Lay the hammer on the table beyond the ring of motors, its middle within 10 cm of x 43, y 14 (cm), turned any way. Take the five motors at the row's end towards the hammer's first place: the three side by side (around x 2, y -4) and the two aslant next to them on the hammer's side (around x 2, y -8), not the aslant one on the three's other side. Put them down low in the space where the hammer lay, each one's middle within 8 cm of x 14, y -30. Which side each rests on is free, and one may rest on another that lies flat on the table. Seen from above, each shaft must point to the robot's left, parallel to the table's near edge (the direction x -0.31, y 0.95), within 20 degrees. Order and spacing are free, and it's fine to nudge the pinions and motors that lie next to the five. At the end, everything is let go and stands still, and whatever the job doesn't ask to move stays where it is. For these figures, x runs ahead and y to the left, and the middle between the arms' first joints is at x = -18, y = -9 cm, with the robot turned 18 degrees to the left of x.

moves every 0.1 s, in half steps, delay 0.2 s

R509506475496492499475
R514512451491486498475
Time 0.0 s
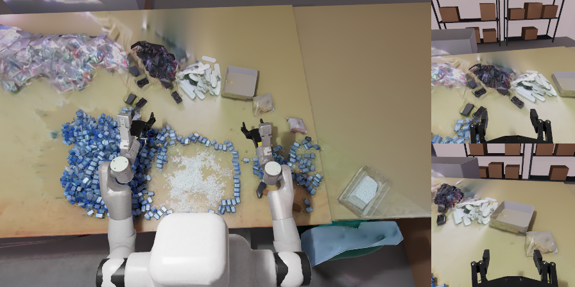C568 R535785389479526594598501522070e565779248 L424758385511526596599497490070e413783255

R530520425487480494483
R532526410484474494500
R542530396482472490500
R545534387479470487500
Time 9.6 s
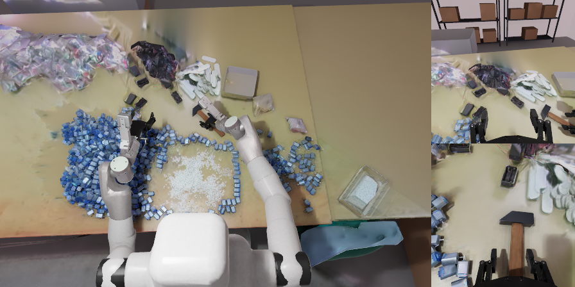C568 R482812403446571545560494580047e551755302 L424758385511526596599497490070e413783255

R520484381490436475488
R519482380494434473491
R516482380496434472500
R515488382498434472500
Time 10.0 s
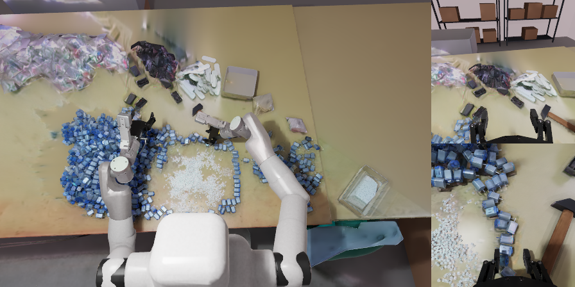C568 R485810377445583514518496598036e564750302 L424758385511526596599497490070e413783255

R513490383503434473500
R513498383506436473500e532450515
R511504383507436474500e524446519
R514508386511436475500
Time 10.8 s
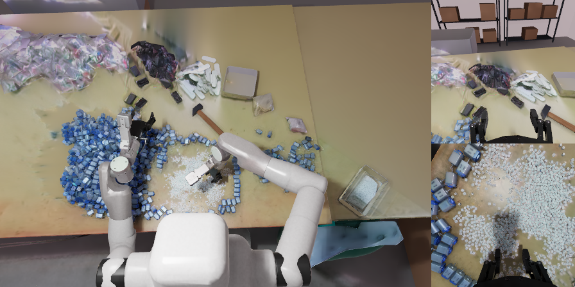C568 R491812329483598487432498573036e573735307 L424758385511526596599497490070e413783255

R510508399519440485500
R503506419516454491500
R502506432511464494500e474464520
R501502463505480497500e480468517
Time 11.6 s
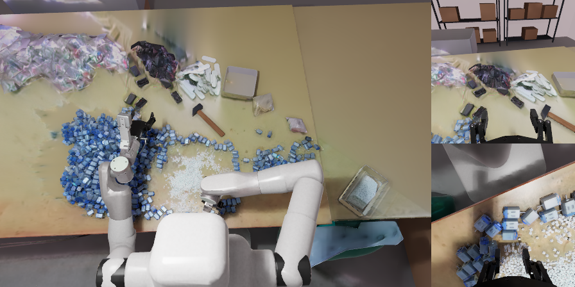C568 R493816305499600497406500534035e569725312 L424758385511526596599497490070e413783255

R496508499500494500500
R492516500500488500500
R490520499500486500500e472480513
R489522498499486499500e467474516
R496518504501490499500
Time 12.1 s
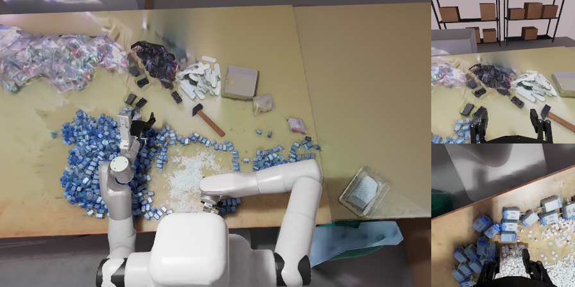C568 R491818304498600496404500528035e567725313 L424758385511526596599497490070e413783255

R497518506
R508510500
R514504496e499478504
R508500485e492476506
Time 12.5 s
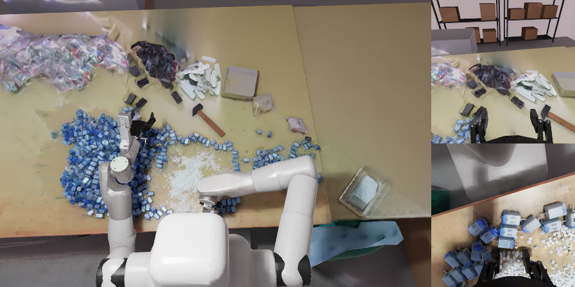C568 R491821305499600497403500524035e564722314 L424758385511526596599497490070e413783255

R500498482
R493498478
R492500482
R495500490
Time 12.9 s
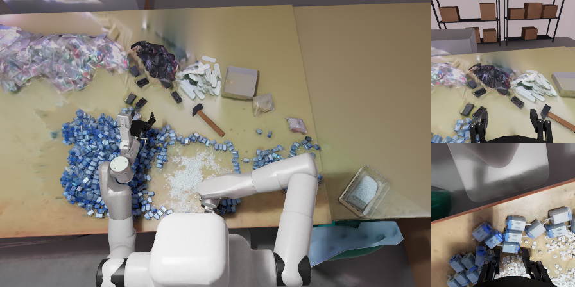C568 R492821302499600497403500524035e563720315 L424758385511526596599497490070e413783255

R498500493e492492503
R498500496499500499465e492490503
R500500500501500499465
R500492500500500500475
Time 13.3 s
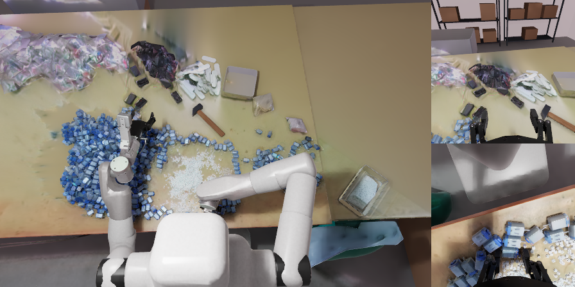C568 R491821301499600497403500524026e562719315 L424758385511526596599497490070e413783255

R500484500500500500475
R501474501500502500475
R503472503500504500490e503468503
R506474503500508500490e504468501
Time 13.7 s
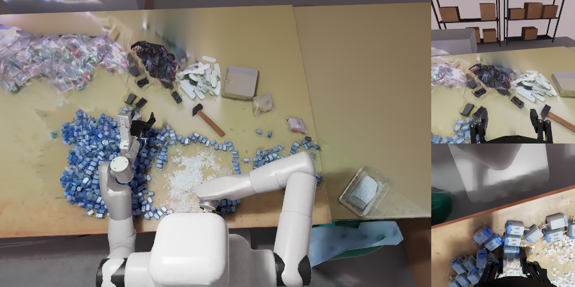C568 R491819301500600497403501524026e562717316 L424758385511526596599497490070e413783255

R509480505503508500490
R506488503
R501496501
hold
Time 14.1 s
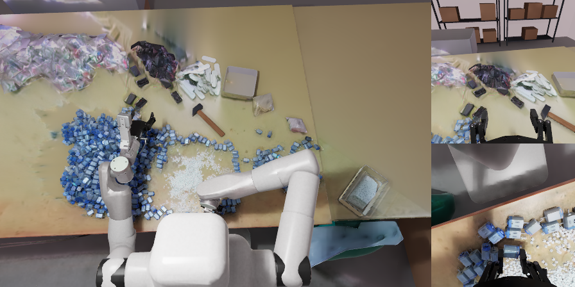C568 R493815301500600497404500528026e563714316 L424758385511526596599497490070e413783255

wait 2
R523496502500524500490
R545494503500546500490
R572492500500568500490
R586490500499584501490
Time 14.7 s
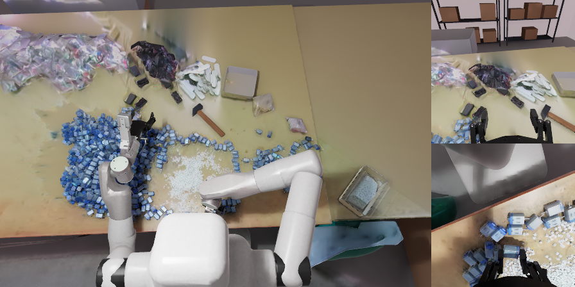C568 R497814302499600498410500543026e569714313 L424758385511526596599497490070e413783255

R598492496497594500490
R602494497497596500490
R602498497497596500490
R605500497499598501490
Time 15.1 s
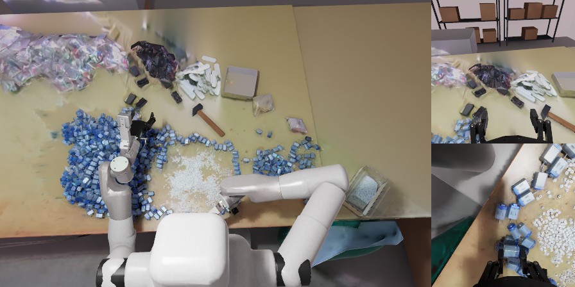C568 R515812303498600500454499589026e589718301 L424758385511526596599497490070e413783255

R604504494497598503490
R608502500499598499490
R617500508500606497490e562472395
R631502510501620496490e562480373
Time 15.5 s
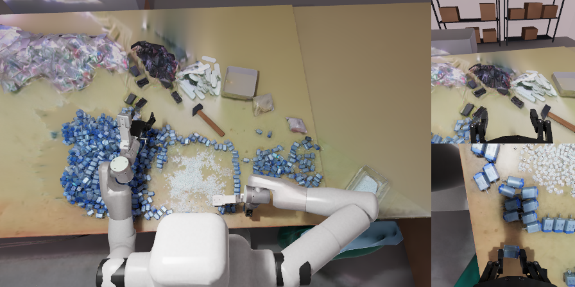C568 R532812302496600499513501599026e605719283 L424758385511526596599497490070e413783255

R640508505500628497490e555480367
R647512500498630496490e543472372
R643518499497622495490e530470392
R625520499497602495490
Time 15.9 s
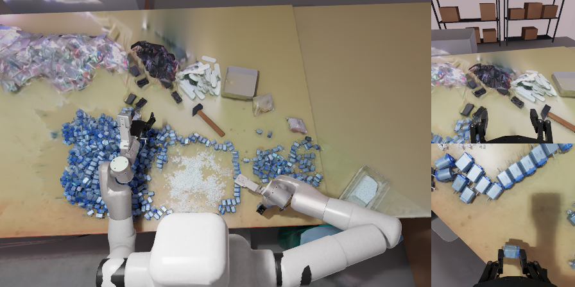C568 R551813305495600503575502566026e613714266 L424758385511526596599497490070e413783255

R585526498498568496490
R557530500500546497490
R529530494499526499490
R517526493499510499490
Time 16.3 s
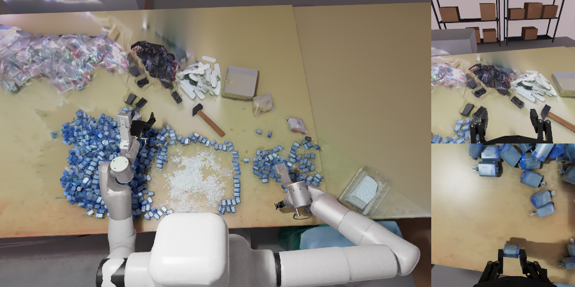C568 R569817305499600504599500516026e616711254 L424758385511526596599497490070e413783255

R504516496
R500510497
R499504499499500501514
R500504497499500501511
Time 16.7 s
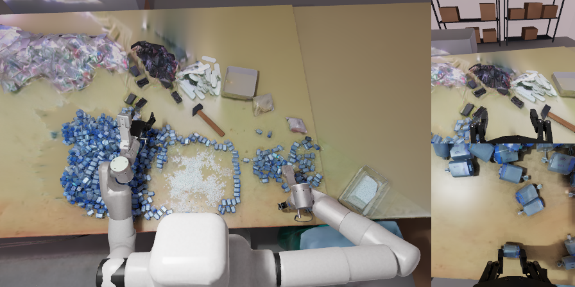C568 R571820305500600504599500512026e616711254 L424758385511526596599497490070e413783255

R500502497500500500509
hold
hold
hold
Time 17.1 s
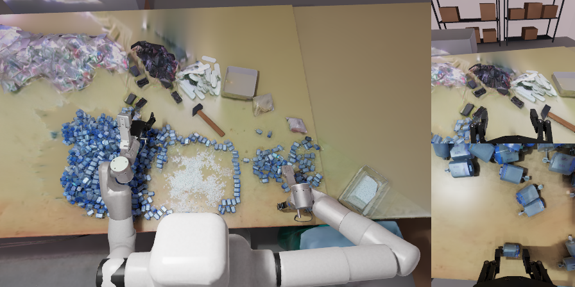C568 R571821305500600503599500512036e616711254 L424758385511526596599497490070e413783255

hold
R496488499
R493476499
R473468500500490500500
R455466500500480500500
R418472496501468501514
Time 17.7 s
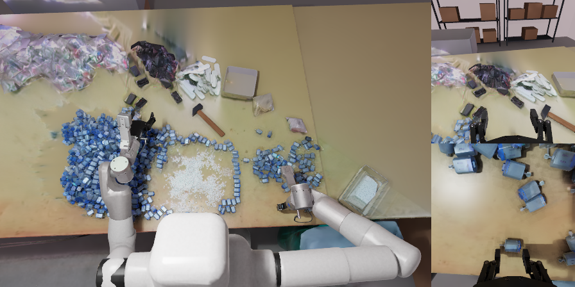C568 R570817303500600502599499514036e616711255 L424758385511526596599497490070e413783255

R393478493503462503514
R375486487500454503510
R370490486500452503500
R366494485500450503500
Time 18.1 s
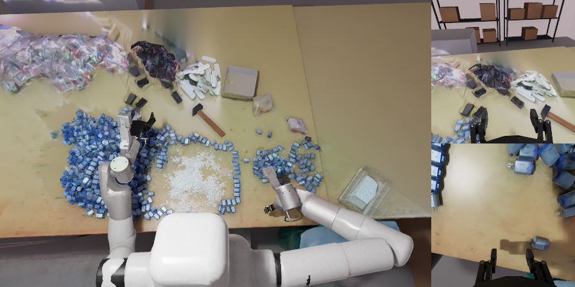C568 R552813301500600502593499537049e613715265 L424758385511526596599497490070e413783255

R367496483500450503500
R369500482500450503500
R369504482501450501500
R370508483500452500500
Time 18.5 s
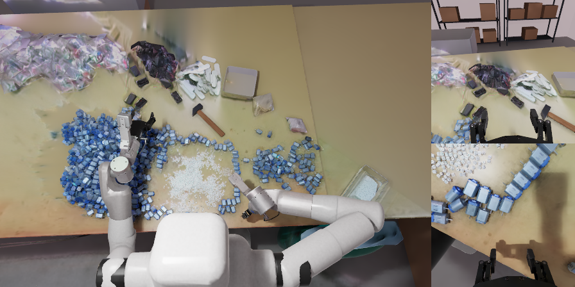C568 R527813298498600502575500566050e602724286 L424758385511526596599497490070e413783255

R369510482499452501500
R377512484501454501500
R384512485501456501500e365492578
R407510487500466500500e386474561
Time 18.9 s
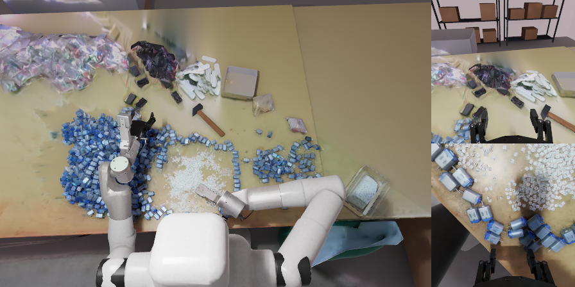C568 R503815295497600501551500586050e581730304 L424758385511526596599497490070e413783255

R431506502504474498500
R463502502503486500500
R487500499e482488508
Re495486506
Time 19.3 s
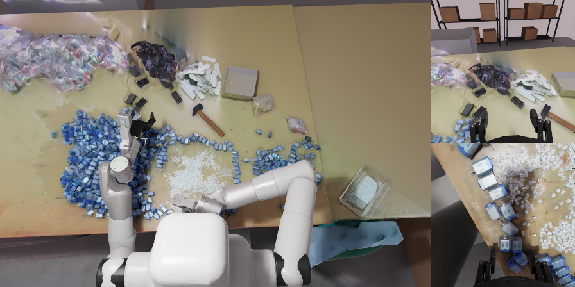C568 R489817292497600501534500594050e564729313 L424758385511526596599497490070e413783255

R499498504
R497498503
hold
hold
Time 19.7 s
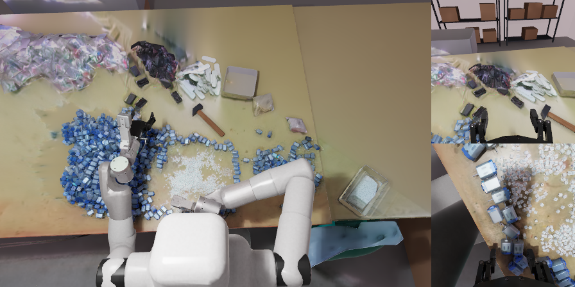C568 R489817292497600501534500594050e562728314 L424758385511526596599497490070e413783255

R497510506
R495522509500498500500
R499526501e485492505
R501522496e485486508
R502510504501498499486
R502504504500500500486
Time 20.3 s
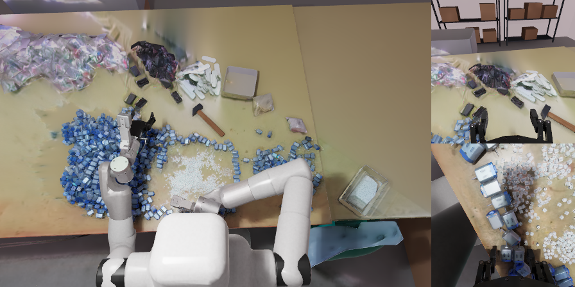C568 R488821293497600501533501594050e561728314 L424758385511526596599497490070e413783255

R501504501500500500491
R503506503
R503508500e493492505
R503512500e492494503
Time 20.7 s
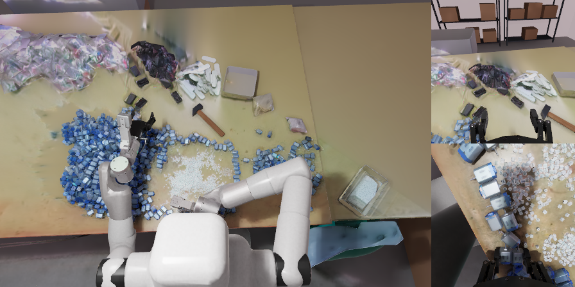C568 R487821293497600501532500595038e560727314 L424758385511526596599497490070e413783255

R504510501
R504506501
R503492500
R501482499
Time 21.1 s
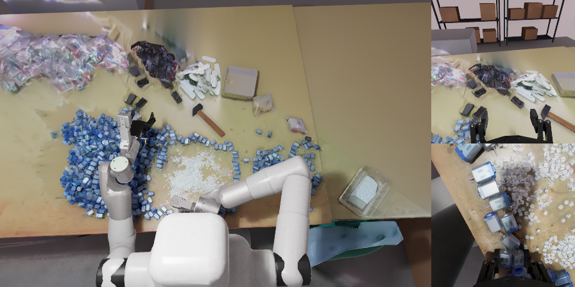C568 R488822293497600501532500595038e559726315 L424758385511526596599497490070e413783255

R503472503
R506470505
R510476507
R512482505500498500500
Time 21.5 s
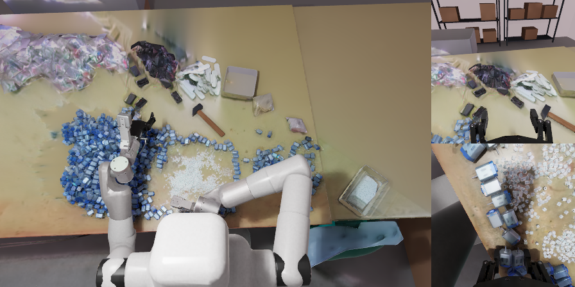C568 R488818293497600500533500595038e560723315 L424758385511526596599497490070e413783255

R507490504e503482503
R503494503e499486501
hold
hold
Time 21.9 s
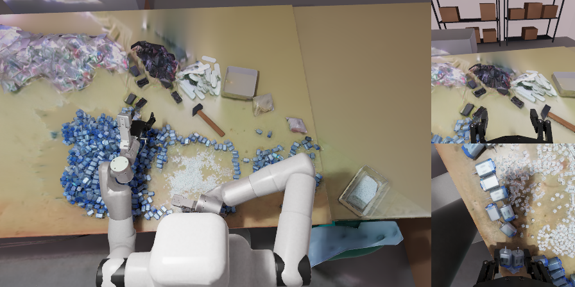C568 R490816294497600501532500595038e562720315 L424758385511526596599497490070e413783255

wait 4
R527496506500496500500
R553492510500492500500
R589490518501490499500
R607488521501486499500
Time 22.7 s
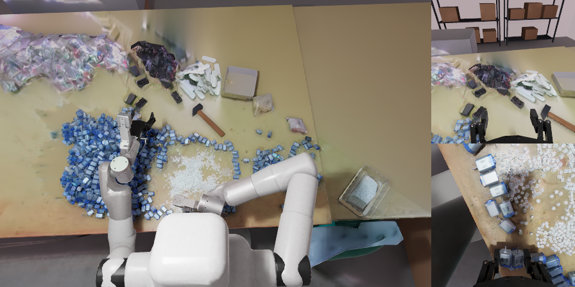C568 R494815294497600500528501596038e568718313 L424758385511526596599497490070e413783255

R621490520499486499500e619456440
R626492521500488500500e612446429
R629494527501488499500
R629496524501488499500
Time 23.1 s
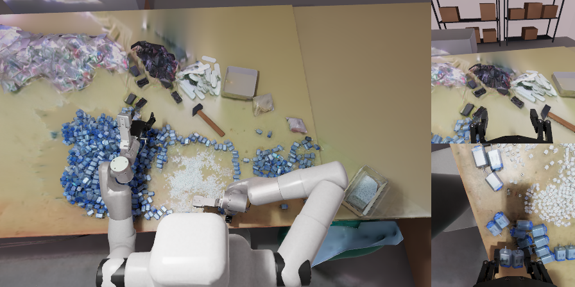C568 R516814298496600500515501599038e587712303 L424758385511526596599497490070e413783255

R627502526501488499500
R626504527501488499500
R618508530503488497500
R609512531504490498500e558514399
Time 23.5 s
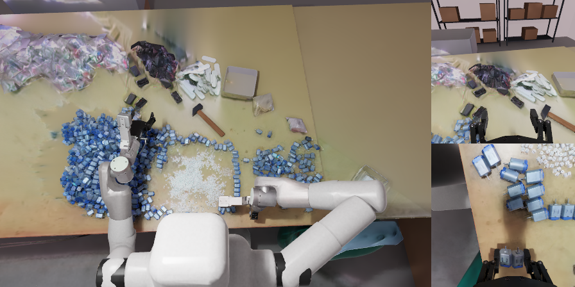C568 R540815301496600498502502600038e603703286 L424758385511526596599497490070e413783255

R580522521503496500500e544530421
R559532510500502500500
R531530504
R518528500e505524491
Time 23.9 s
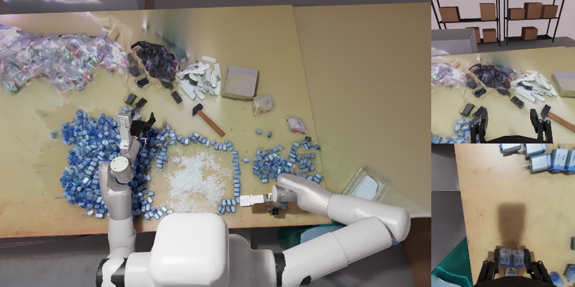C568 R557818306497600500495499600038e611703273 L424758385511526596599497490070e413783255

R507518498e507526490
R504512493
R504506496500500500511
R504502501500500500511
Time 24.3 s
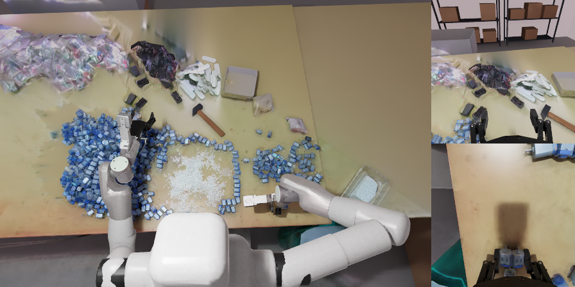C568 R558822305497600500495500600038e612706271 L424758385511526596599497490070e413783255

R504502501500500500508e505514488
R504502501e505514488
R503504497
hold
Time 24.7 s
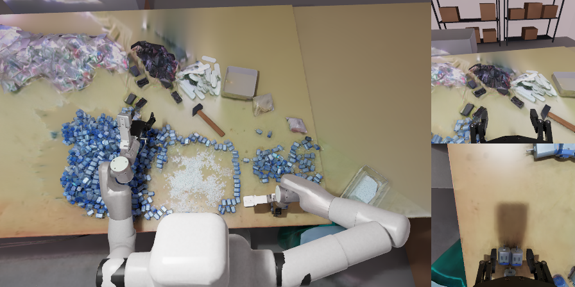C568 R558822305497600500495500600048e612707270 L424758385511526596599497490070e413783255

R502498504
hold
hold
hold
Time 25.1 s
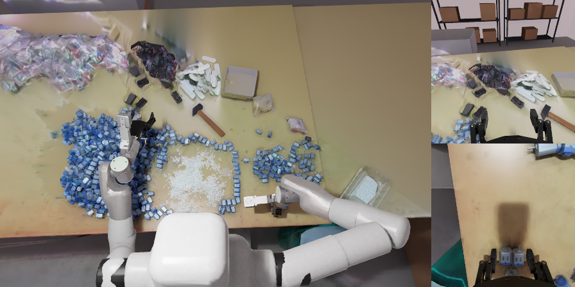C568 R559822306497600500495500600048e613708270 L424758385511526596599497490070e413783255

hold
hold
R497490500
R496478499
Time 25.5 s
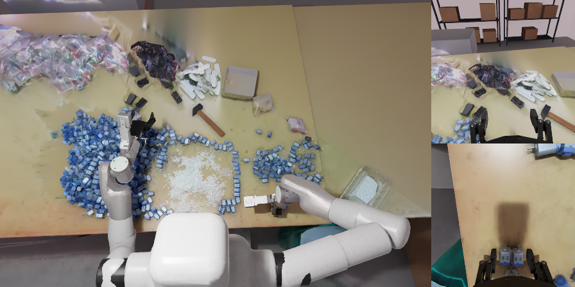C568 R559822305497600500495500600048e613708269 L424758385511526596599497490070e413783255

R477468498501496501500
R462466498501494501500
R433470491501488501500e490514529
R411476485501482501500e479520554
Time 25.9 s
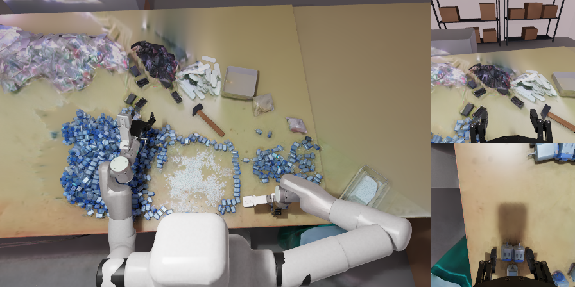C568 R556817304497600500494500600048e612708271 L424758385511526596599497490070e413783255

R392488468497480503500
R385492467497478500500
R382496470499476501500
R381502468499474501500
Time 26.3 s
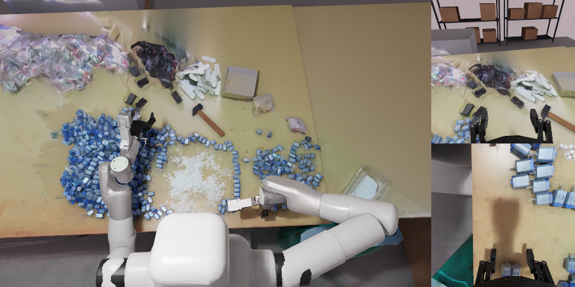C568 R538813302498600500484499599048e606712282 L424758385511526596599497490070e413783255

R384508468499476501500
R382510470499476501500
R391514469497478500500
R396516472499480501500
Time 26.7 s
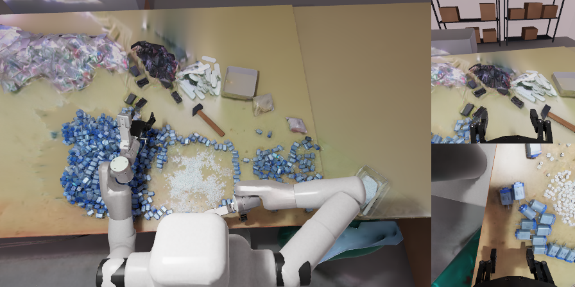C568 R516814297498600500470499595048e590718300 L424758385511526596599497490070e413783255

R421512483501484501500
R441508490500486500500
R470504495500492500500
R489500498
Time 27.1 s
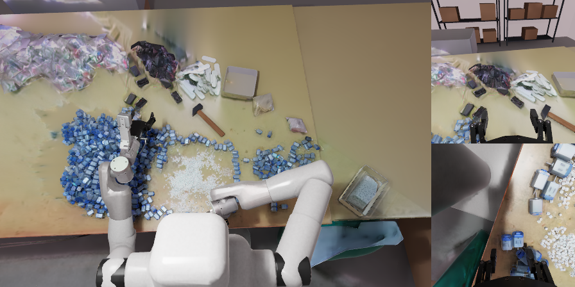C568 R500817293497600499460500592048e574722311 L424758385511526596599497490070e413783255

hold
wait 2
R498512496
R498522496500496500500
R500526497e482492508
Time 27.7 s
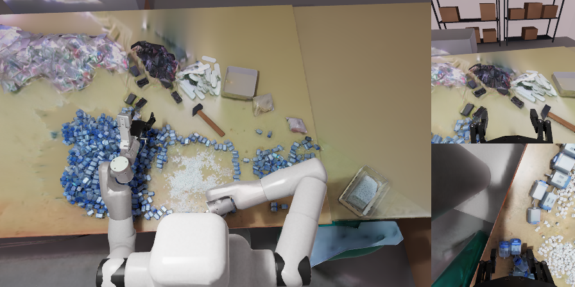C568 R498817293497600499459500591048e570722312 L424758385511526596599497490070e413783255

R501520499e481486510
R500510506501498499488
R500504503501500499488
R499502501500500500491
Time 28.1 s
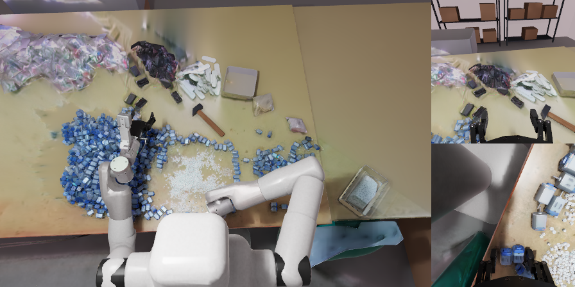C568 R498821292497600498457500590045e568721313 L424758385511526596599497490070e413783255

R500504500e485478508
R500508500e481472510
R503510505
R503508505
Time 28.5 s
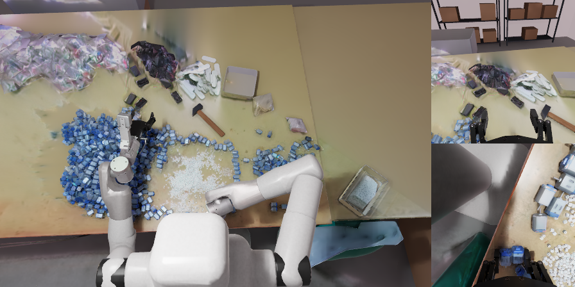C568 R498822292497600498458501591038e567720314 L424758385511526596599497490070e413783255

R501504501
R501492501
R501482501
R501472501501498501500e488450508
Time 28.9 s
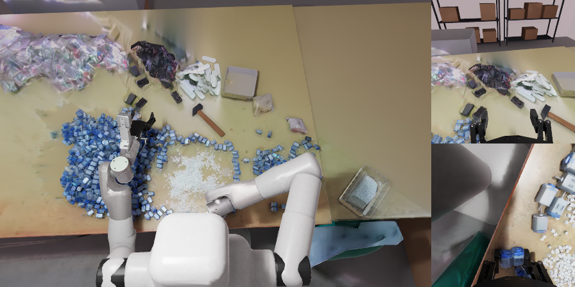C568 R498822292497600498457501590038e565717315 L424758385511526596599497490070e413783255

R503470503501496501500e482436508
R506474511504490498500
R508480509501488499500
R504488504501492499500
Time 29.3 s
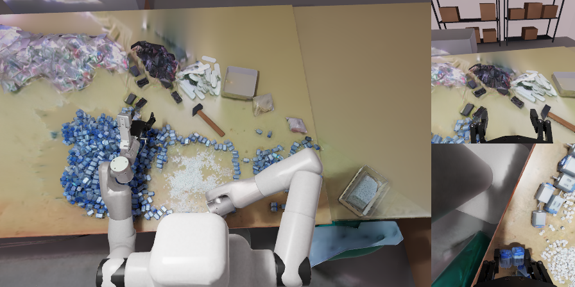C568 R499817292497600498455500589038e564710316 L424758385511526596599497490070e413783255

R502494504
Re493488502
Re494490500
hold
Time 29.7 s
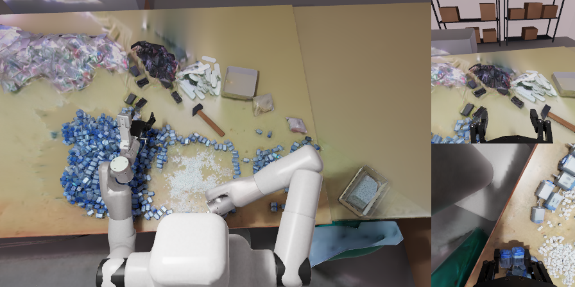C568 R499816292498600498453501588038e562706316 L424758385511526596599497490070e413783255

hold
hold
hold
R515498516500476500500
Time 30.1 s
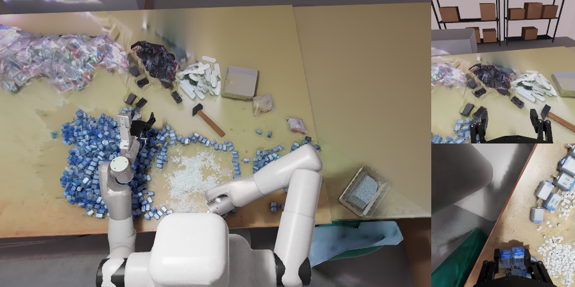C568 R499816293498600498452500588038e561702316 L424758385511526596599497490070e413783255

R530494535500450500500
R553486561504426498500
R563484573506410500500e510416477
R575486570505404497500e528442474
R574490558504404498500
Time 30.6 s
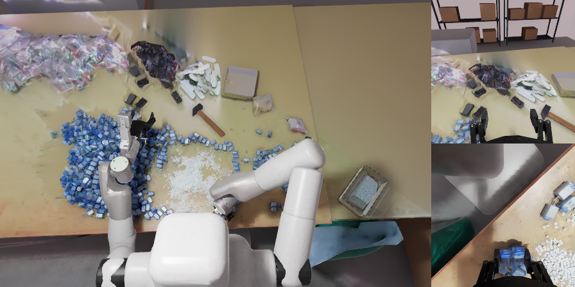C568 R507814299498600496414500551038e560690313 L424758385511526596599497490070e413783255

R575492545503402500500
R576494538501402499500e579508474
R573498523501404499500
R569504510499404501500
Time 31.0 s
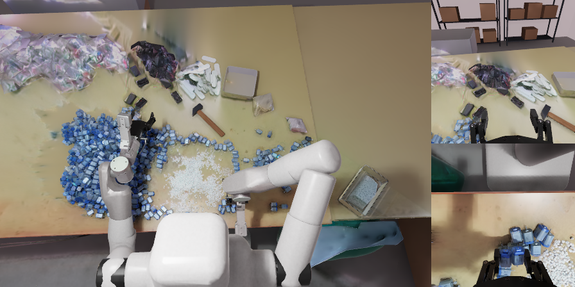C568 R522813308501600497403501477038e568684308 L424758385511526596599497490070e413783255

R570506491497402500500e589534461
R573510482497404500500e592538454
R566514471496408502500
R571518469497404500500
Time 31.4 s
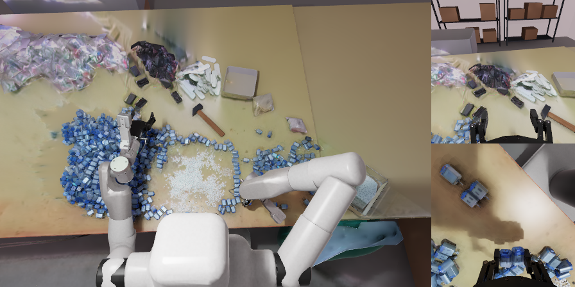C568 R535814309502600499442501418038e584688302 L424758385511526596599497490070e413783255

R564528471499418499500e576550445
R559536473498428496500e565554448
R543538479497454497500e545550465
R526536486497478497500e526542480
